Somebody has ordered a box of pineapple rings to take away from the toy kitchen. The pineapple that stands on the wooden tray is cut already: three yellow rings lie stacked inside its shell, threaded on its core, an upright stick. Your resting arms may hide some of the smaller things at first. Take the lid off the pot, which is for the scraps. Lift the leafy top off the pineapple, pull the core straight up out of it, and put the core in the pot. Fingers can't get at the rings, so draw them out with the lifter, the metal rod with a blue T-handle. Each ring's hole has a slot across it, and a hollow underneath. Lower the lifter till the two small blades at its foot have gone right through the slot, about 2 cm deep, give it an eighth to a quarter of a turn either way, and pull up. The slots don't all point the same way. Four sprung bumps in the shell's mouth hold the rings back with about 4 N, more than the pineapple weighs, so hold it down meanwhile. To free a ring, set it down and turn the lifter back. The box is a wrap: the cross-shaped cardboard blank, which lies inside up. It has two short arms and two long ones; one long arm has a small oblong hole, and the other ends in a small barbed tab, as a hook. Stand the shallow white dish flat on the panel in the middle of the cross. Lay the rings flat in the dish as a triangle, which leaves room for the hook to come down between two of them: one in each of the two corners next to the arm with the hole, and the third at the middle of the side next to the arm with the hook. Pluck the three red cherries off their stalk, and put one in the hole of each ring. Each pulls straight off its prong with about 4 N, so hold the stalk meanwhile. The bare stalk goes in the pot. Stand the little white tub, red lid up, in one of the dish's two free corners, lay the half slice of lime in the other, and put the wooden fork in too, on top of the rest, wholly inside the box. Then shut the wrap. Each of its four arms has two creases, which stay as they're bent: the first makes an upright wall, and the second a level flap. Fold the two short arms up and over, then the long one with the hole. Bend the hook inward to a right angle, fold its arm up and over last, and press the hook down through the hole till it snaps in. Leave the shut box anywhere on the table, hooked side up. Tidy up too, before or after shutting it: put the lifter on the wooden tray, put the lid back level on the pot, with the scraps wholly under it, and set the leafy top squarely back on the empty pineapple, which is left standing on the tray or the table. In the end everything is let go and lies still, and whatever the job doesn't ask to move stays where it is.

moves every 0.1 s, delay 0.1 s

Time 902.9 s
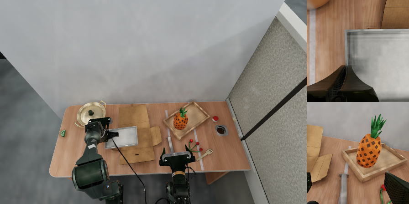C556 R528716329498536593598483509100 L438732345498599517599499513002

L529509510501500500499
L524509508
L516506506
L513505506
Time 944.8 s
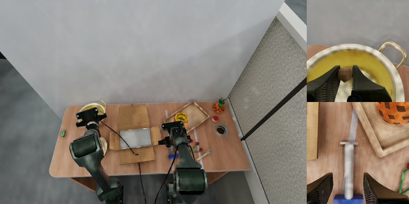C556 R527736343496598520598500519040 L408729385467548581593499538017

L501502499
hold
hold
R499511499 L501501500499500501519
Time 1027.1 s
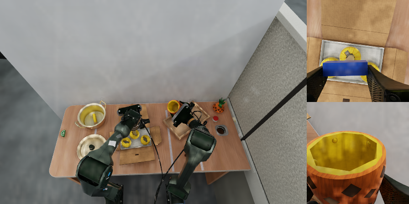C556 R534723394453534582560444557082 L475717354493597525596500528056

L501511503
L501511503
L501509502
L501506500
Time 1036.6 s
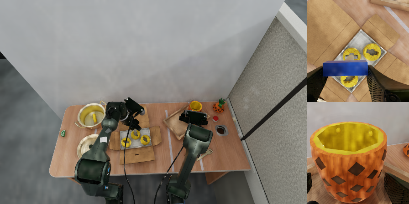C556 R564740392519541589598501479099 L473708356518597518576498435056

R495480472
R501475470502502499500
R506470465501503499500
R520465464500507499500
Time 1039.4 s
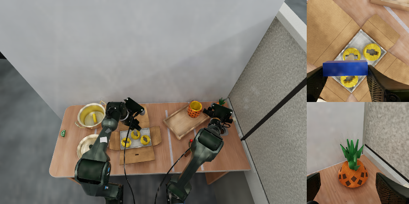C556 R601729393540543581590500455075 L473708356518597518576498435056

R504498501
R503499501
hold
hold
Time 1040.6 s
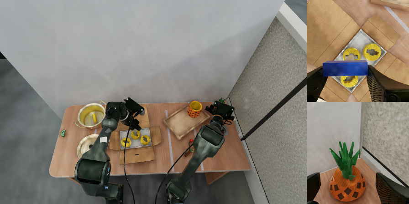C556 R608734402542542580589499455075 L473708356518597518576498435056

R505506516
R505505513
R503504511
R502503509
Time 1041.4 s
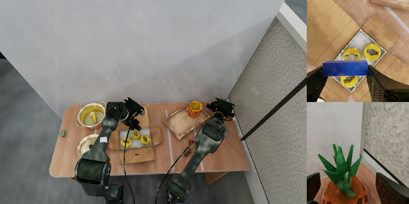C556 R611737408542543580589498455075 L473708356518597518576498435056

R500501506
R499500504
R498499502
R497499502
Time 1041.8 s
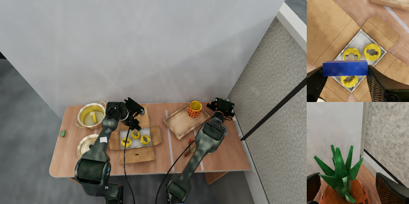C556 R612738409542543580589498455075 L473708356518597518576498435056

R497499502501500501460
R497499502501500501460
R498499501500500501460
R499499501500500500466
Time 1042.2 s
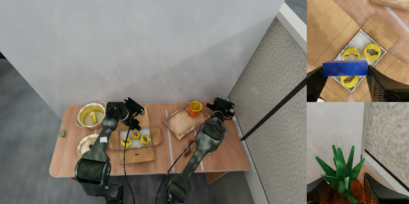C556 R611738410541543580589498455029 L473708356518597518576498435056

R500499500500500500479
R500499500500500500479
R500499500500500500479
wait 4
R500487500
R500475500
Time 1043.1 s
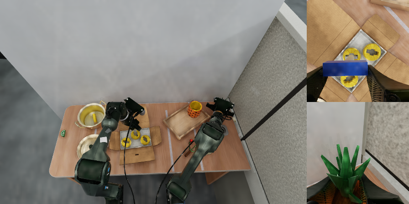C556 R611738409542543580589499454029 L473708356518597518576498435056

R500458500
R500442501
R499434502503499498490
R499433502502499498490
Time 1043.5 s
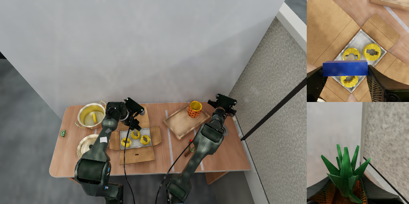C556 R611725409542545579588500453029 L473708356518597518576498435056

R487444499501497499490
R475455495501496500490
R463474494501494501490
R456490492500493501490
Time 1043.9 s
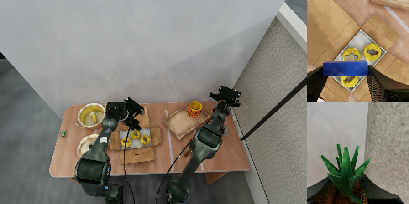C556 R606708408539543581590501456029 L473708356518597518576498435056

R455501491500493502490
R455503491501493501490
R455499492502493500490
R455497493503493499490
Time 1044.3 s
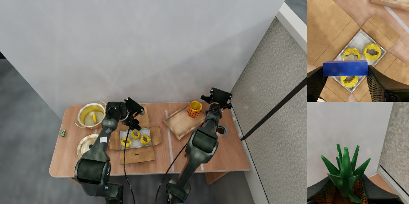C556 R591711404533547582592502462029 L473708356518597518576498435056

R456495493503494498490
R461495494503495497490
R468495495503496497490
R475494496503496497490
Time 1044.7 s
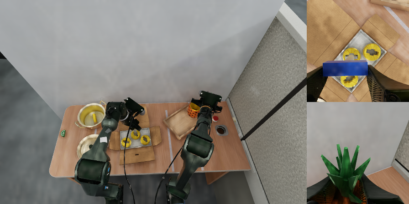C556 R579712402528547584594502467029 L473708356518597518576498435056

R482493497504497498490
R485493498504498497490
R487493498503498497490
R489493498503498497490
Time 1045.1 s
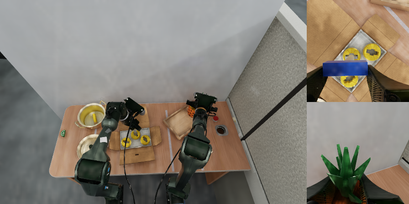C556 R571712400526546585595501470029 L473708356518597518576498435056

R491493499503499498490
R491493499503499498490
R491494499503499498490
R492494499503499498490
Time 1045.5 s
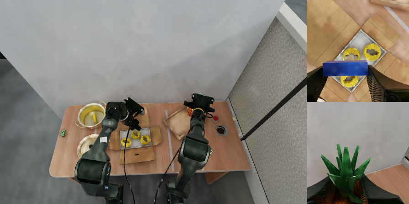C556 R568712399525546585596500471029 L473708356518597518576498435056

R495493499503499497490
R498493500503499498490
R499492500503500498490
R500492501503500498490
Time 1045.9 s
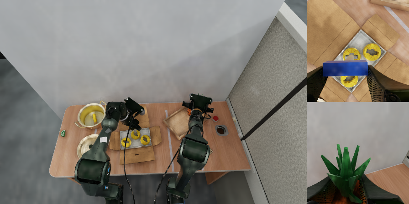C556 R567713399525546585596500472029 L473708356518597518576498435056

R500493501503500498490
R501493500503500498490
R500494500
R500496500
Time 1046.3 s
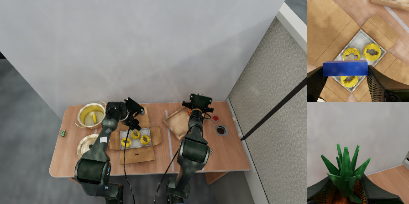C556 R567711399526544586596499472029 L473708356518597518576498435056

hold
hold
hold
hold
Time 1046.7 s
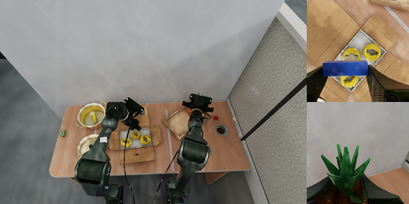C556 R567711399526543587596499472029 L473708356518597518576498435056

R500505500
R500508501
R501510501
R501510501
R501513501
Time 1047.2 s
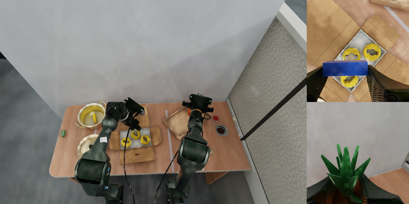C556 R567711399526541587596498472029 L473708356518597518576498435056

R501515500
R501516500
R501516500
R500512501
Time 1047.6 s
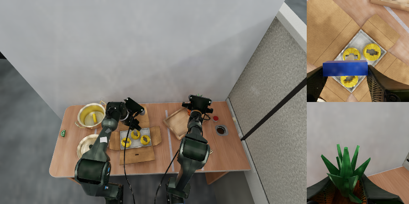C556 R567714399526542587596499472029 L473708356518597518576498435056

R500509501
R501508500
R501507500
R501508500
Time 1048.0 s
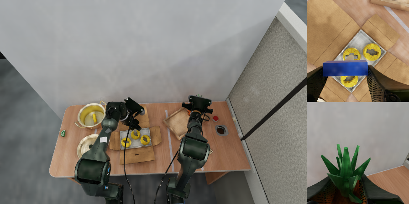C556 R567714399526542587596499472029 L473708356518597518576498435056

R500506500
R500504500
hold
hold
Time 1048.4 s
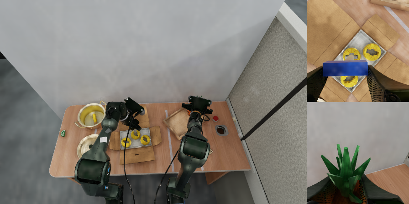C556 R567716399526543587596499472029 L473708356518597518576498435056

hold
hold
R500500500500500501537
R500500500500500501537
R500500500500500501528
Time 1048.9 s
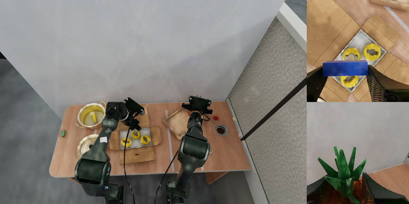C556 R567716399526543587596500472056 L473708356518597518576498435056

R499500500500499500508
hold
hold
hold
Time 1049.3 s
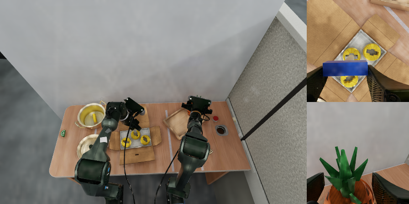C556 R566716399525543587596500473064 L473708356518597518576498435056

hold
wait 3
R497495488
R493489477
R490483467 L509501501500502499490
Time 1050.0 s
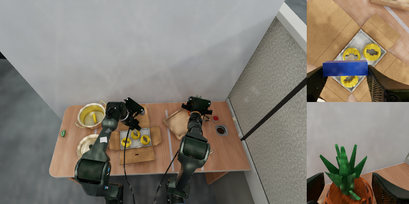C556 R566715396525543587596500473064 L473708356518597518576498435056

R488480463 L518501503502503497490
R489483466 L522501504502503496490
R496492472494500498500 L532503507503504494490
R502498477489500496500 L540504509504505493490
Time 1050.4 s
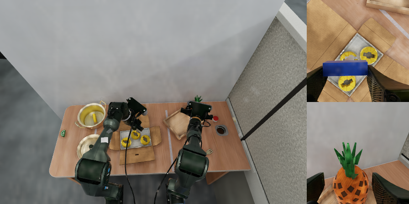C556 R563709386525542587596499472064 L478708357521596519573498432056

R506502479486499494500 L545505511505506492490
R509505484485498493500 L547504511505506492490
R512506491485498493500 L548504511506506492490
R513505495485498493500 L548503511506506492490
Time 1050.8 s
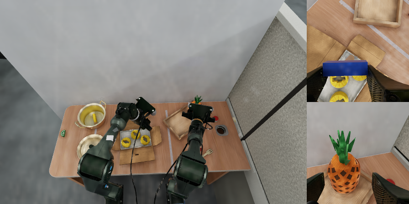C556 R566711380527553580596489475064 L492709360529593522567496426056

R509503497489498495500 L534503509504504493490
R510507497488497496492 L534503509504504493490
R512511498486496497492 L539503509504505493490
R514513497483495497495 L545503510506507493490
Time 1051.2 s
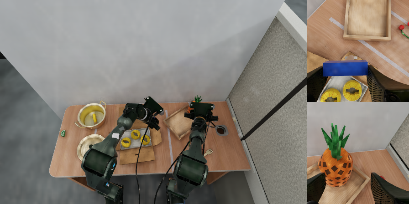C556 R569712380529561574596479480057 L503710362537590524563495423056

R509510498488497499500 L535502508505505494490
R509510499488496501500 L534502508505505494490
R512511500487495501500 L538502509505506493490
R515513500485493500500 L545502510506507492490
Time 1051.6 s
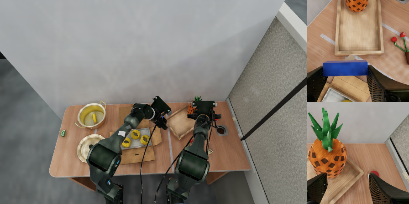C556 R574715379527570566596474488056 L515711365544586526558495419056

R509511500489495501500 L534502508505505494490
R509511501489494502500 L535502508505505494490
R511512502488493502500 L538502509505505493490
R514513503486491502500 L545502510506506492490
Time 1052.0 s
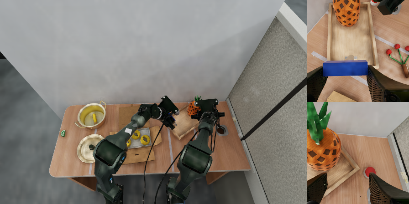C556 R579718380524578558596472498056 L526712367551582527552496415056

R509511501490494502500 L534502508505505494490
R510511502490493503500 L534501508505505494490
R512512504489492504500 L538501509505505494490
R516514505487490505500 L544501509506506492490
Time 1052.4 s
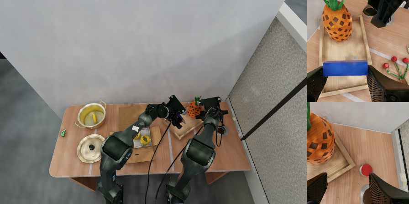C556 R583721381520583551596473507056 L536713369557578527547496412056

R520518507485486506500 L544501508506506492490
R522520508485484506500 L539501508506506493490
R514515505489487506500 L527500506504503495490
R511513504491488506500 L515500505503501497490
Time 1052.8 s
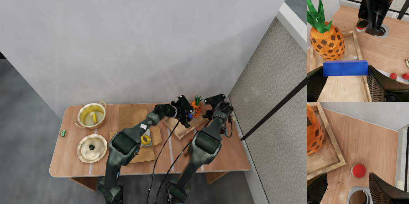C556 R591727384511591540595478524056 L549714372564572527540498408056

R510511506493489506500 L507499503
R510510507494489506500 L504499503
R507510505495490505500 L503500503
R502507503496492505500 L503500502
